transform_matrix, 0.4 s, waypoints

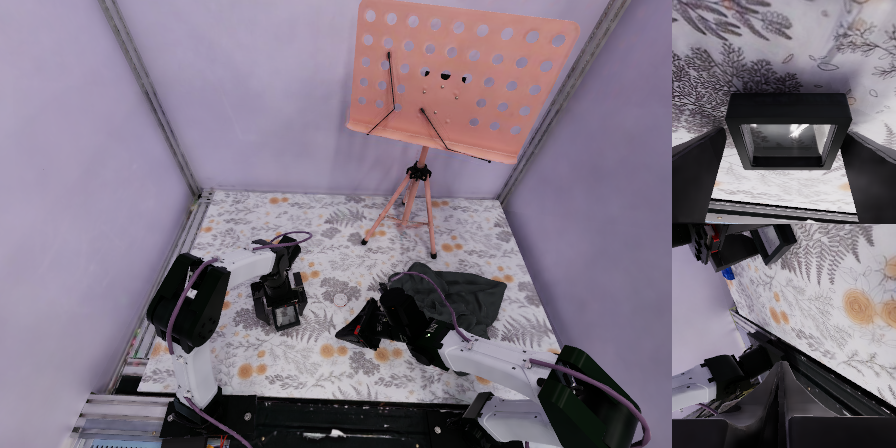R 183 7 114, 33 74 -58, -24 -53 -81, 0. L 264 173 13, -2 0 -100, 35 -94 -1, 84. Camera -105 18 875, 64 2 -77, 4 -100 1
right matrix: 0.911 -0.240 0.334 0.183 -0.412 -0.533 0.739 0.007 0.001 -0.811 -0.585 0.114; gripper: 0.000
left matrix: 0.937 0.350 -0.021 0.264 0.350 -0.937 0.002 0.173 -0.019 -0.010 -1.000 0.013; gripper: 0.084

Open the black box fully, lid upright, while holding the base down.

right matrix: 0.911 -0.240 0.335 0.183 -0.412 -0.533 0.739 0.007 0.001 -0.811 -0.584 0.114
left matrix: 0.994 0.101 -0.052 0.264 0.102 -0.994 0.032 0.175 -0.049 -0.037 -0.998 0.044
